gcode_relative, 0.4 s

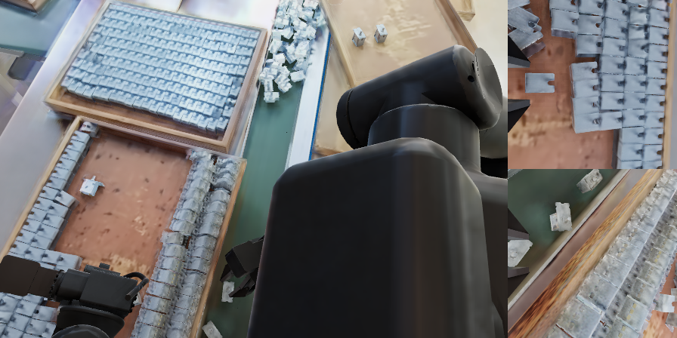R 188 -54 49, 51 49 -70, 70 -72 0, 27. L 418 29 145, 40 0 -92, 1 -100 0, 33. Camera 124 32 830, 9 -41 -91, -98 -22 0

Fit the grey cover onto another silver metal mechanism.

T1 G91 G1 X7.4 Y5.1 Z-9.5 A-0.1 B-0.1 C-0.2 S15.3
T2 G91 G1 X5.0 Y-0.5 Z-12.4 A-0.1 B-0.1 C0.0 S33.6
